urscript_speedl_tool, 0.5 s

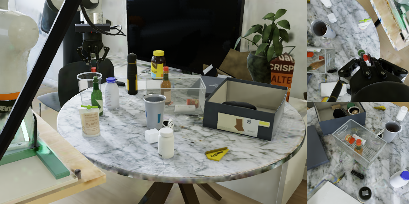R -241 390 1311, 2 97 -24, -100 0 -10, 24. Camera 596, 0 38 93, 100 0 0

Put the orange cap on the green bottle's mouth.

speedl(in_tool([-0.005, 0.000, 0.021, 0.00, 0.00, 0.00]), a=5)
rq_move(254)
